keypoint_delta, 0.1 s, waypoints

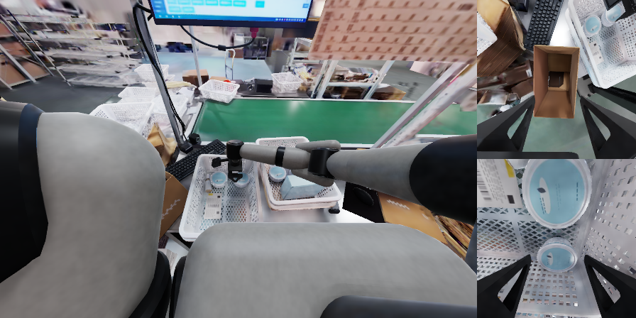R -7 561 425, 1 100 0, -4 0 100, 89. L -376 330 246, 15 94 30, 90 -1 -44, 77. Base. Camera 677, 1 73 69, 100 -2 0

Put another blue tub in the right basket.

R504522498499499496498499504 L500500500504500498496500501 B500500500
